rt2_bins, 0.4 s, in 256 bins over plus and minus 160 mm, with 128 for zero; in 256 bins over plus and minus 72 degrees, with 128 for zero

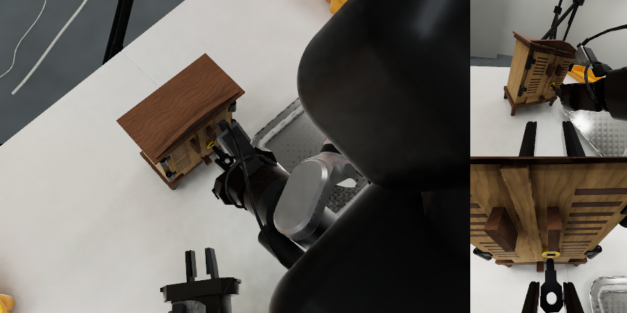R 303 -17 133, 78 -9 -62, -10 -99 3, 21. L 204 143 184, 79 -60 12, -60 -72 35, 23. Camera 106 162 884, 24 -24 -94, -71 -71 0

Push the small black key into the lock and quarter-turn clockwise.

0 129 128 128 127 127 126 255 128 128 128 128 128 128 118
